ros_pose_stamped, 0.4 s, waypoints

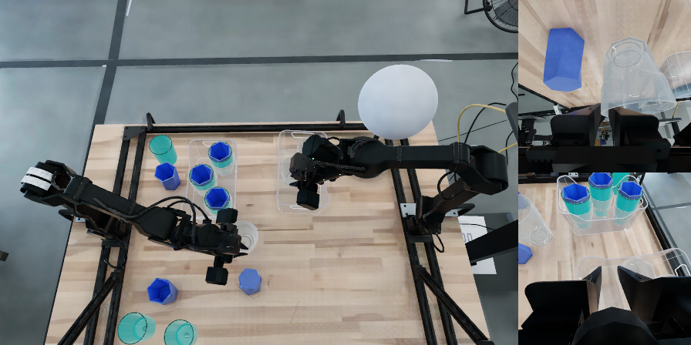R 102 -78 157, 14 58 -80, 98 -17 4, 23. L -93 64 139, -5 -74 -67, 99 -14 8, 9. Camera -285 20 1018, 43 0 -90, -1 -100 -1
right_pose: {position: {x: 0.1023, y: -0.0785, z: 0.1569}, orientation: {x: -0.722, y: -0.616, z: -0.254, w: 0.186}}
right_gripper: {position: 0.0226}
left_pose: {position: {x: -0.0927, y: 0.0645, z: 0.1390}, orientation: {x: 0.703, y: 0.586, z: -0.279, w: 0.291}}
left_gripper: {position: 0.0090}

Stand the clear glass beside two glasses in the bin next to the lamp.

right_pose: {position: {x: 0.0456, y: -0.0520, z: 0.2106}, orientation: {x: -0.761, y: -0.561, z: -0.254, w: 0.205}}
right_gripper: {position: 0.0281}
left_pose: {position: {x: -0.0802, y: 0.0462, z: 0.2058}, orientation: {x: 0.740, y: 0.535, z: -0.299, w: 0.278}}
left_gripper: {position: 0.0000}
